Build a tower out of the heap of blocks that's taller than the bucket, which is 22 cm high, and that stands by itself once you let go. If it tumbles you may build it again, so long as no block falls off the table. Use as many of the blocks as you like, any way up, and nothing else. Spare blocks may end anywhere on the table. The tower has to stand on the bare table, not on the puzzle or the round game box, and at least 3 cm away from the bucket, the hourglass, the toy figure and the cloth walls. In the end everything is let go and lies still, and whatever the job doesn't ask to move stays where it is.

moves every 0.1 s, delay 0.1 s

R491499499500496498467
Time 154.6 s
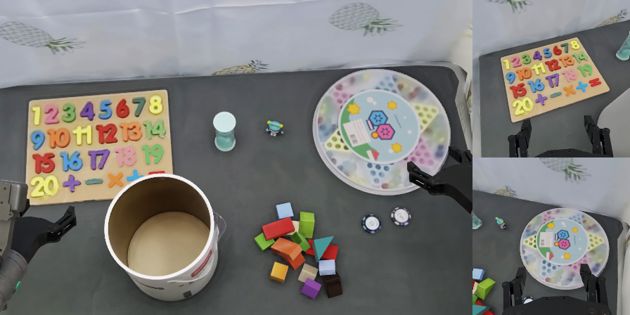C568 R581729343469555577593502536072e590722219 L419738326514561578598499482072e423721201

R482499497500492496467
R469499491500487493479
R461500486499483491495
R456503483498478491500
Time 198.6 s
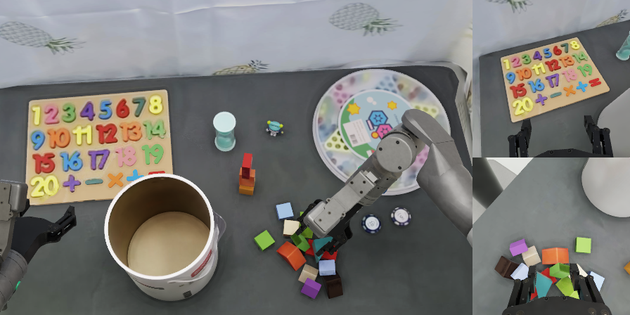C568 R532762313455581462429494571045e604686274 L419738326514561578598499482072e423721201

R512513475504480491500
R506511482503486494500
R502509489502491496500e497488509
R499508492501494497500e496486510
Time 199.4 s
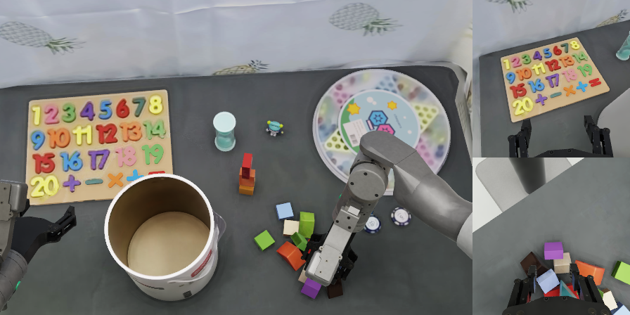C568 R537769302478588457412500547044e603680278 L419738326514561578598499482072e423721201

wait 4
R497506497
R495511494501500500500
R494517491501501500500
R494518489e497495504
R495516490e496493506
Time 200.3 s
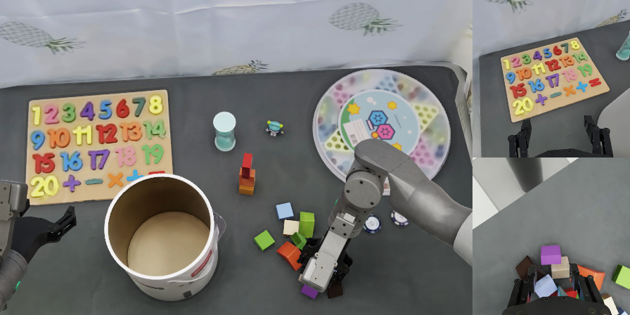C568 R534775299476588459412498548044e602681278 L419738326514561578598499482072e423721201

R501509496
R499507497
R498508497
R498509495e497496504
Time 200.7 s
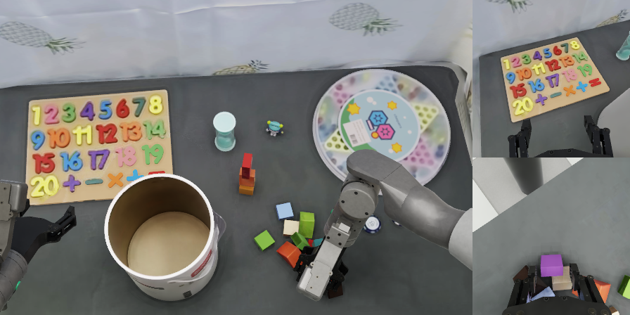C568 R533778298477588459412499547044e601679280 L419738326514561578598499482072e423721201

R499508496e497494505
R502504499
R500504499
R498505498
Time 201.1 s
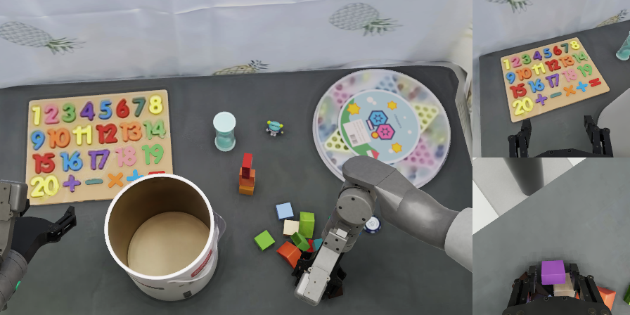C568 R533780296477588459412499547044e600679281 L419738326514561578598499482072e423721201

R499505498
R500505498
R500503498500500501472e499495503
R500502498500500501472e499495503
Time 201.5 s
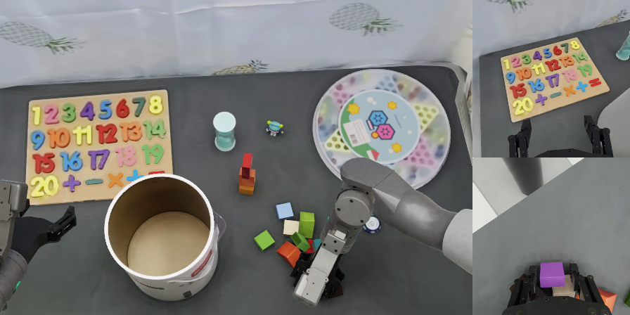C568 R532782295476588459412498548034e599679281 L419738326514561578598499482072e423721201

R502500500501500499483
R500500500500500500488
R500500500500500500488
R501500501500500500488
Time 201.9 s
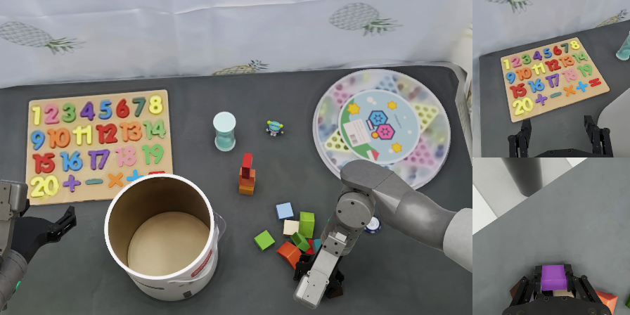C568 R533782296476588459412498548029e599678281 L419738326514561578598499482072e423721201

hold
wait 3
R500494500
R500488500
R499483501500501500490
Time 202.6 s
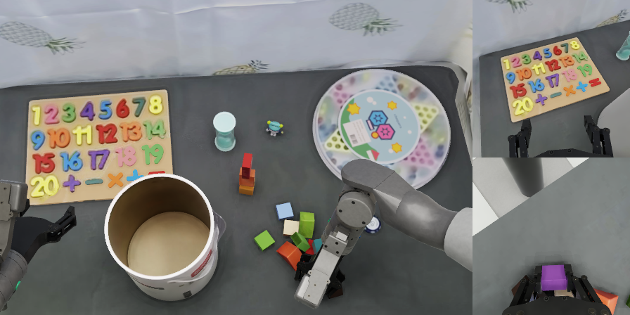C568 R533780295477588459412499547029e600677281 L419738326514561578598499482072e423721201

R499481501500502501490
R492473506498508505490
R485466511495514509490e512486497
R477461520493521509490e508486499
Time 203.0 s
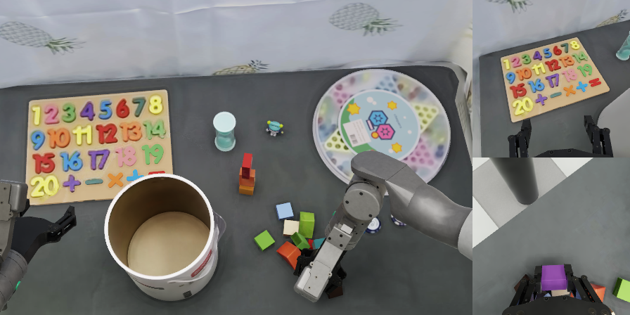C568 R529769297465584458418495558029e603673281 L419738326514561578598499482072e423721201

R473460525492524506490
R468459529493525501490
R466458532493526497490
R467462537494524492490
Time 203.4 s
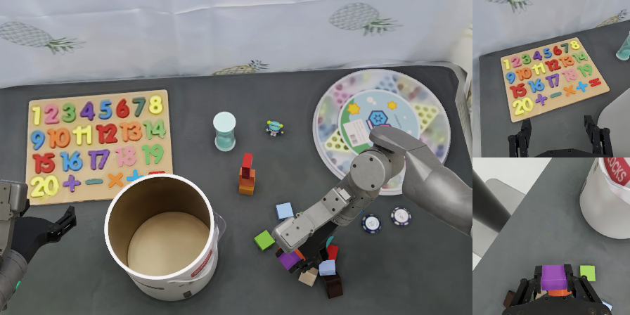C568 R516753307449578465447503585029e603668282 L419738326514561578598499482072e423721201

R470468543496523488490
R476475548499521484490
R482482550501519481490
R487487547503518480490
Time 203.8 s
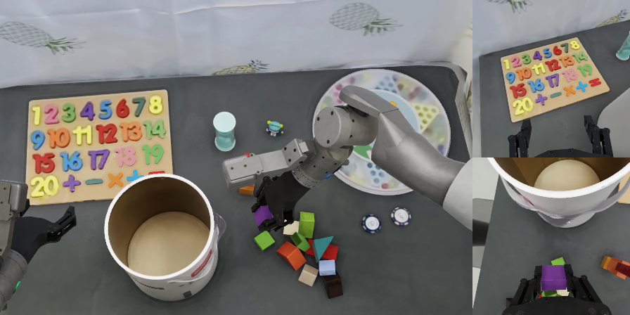C568 R507743326459588478480515597029e590662289 L419738326514561578598499482072e423721201

R491492545504517479490
R494496543506516478490
R495497541508515477490
R497498530507511482490e446488502
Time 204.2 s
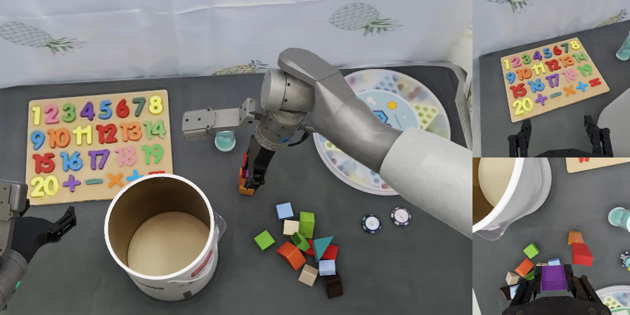C568 R504741343486599493509509599029e569656293 L419738326514561578598499482072e423721201

R498499522505507487490
R503500519504505491490
R500500514503503494490
R501501507502502497490
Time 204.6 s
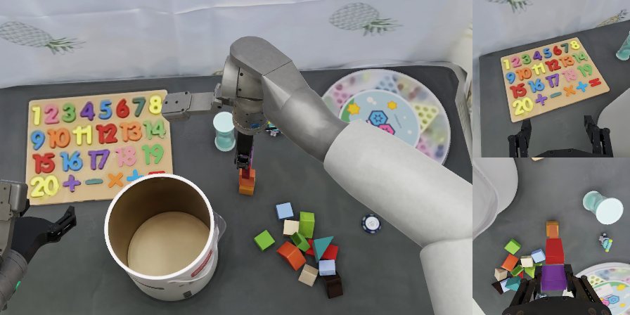C568 R503741351499600499517501599029e555654293 L419738326514561578598499482072e423721201

hold
hold
hold
hold
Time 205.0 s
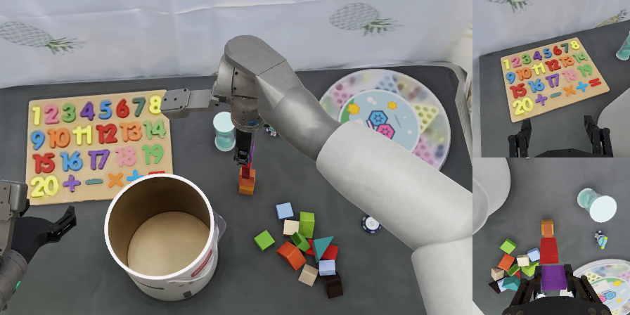C568 R503741351500600500517500598029e553655292 L419738326514561578598499482072e423721201

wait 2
R500504499499500502490
R499506499499500503490
R500506499499500503490
R499506498
R500507498
